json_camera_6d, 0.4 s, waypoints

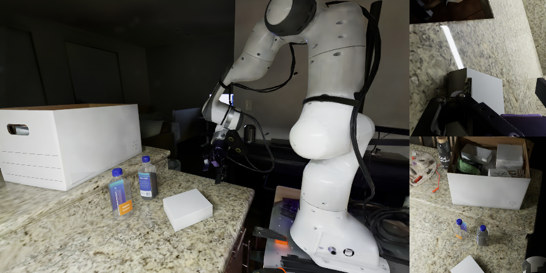R 26 147 600, -25 66 -71, -54 -70 -46, 77. Camera 407, -2 -97 -24
{"arm": {"position": [0.026, 0.147, 0.600], "rotation": [0.800, -0.272, -0.535, -0.544, -0.705, -0.455], "gripper": 0.077}}

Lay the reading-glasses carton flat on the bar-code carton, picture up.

{"arm": {"position": [0.013, 0.114, 0.594], "rotation": [0.820, -0.221, -0.528, -0.519, -0.676, -0.523], "gripper": 0.076}}
